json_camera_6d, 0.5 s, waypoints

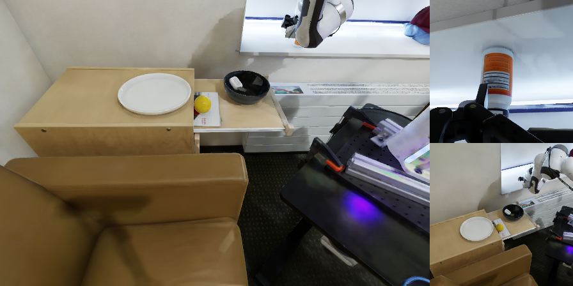R 373 -505 937, 17 -6 98, -96 -22 15, 84. Camera 492, 5 -69 -73
{"arm": {"position": [0.373, -0.505, 0.937], "rotation": [-0.212, 0.973, 0.095, -0.963, -0.224, 0.149], "gripper": 0.084}}

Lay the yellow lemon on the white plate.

{"arm": {"position": [0.225, -0.385, 0.826], "rotation": [-0.170, 0.935, -0.311, -0.983, -0.184, -0.018], "gripper": 0.084}}
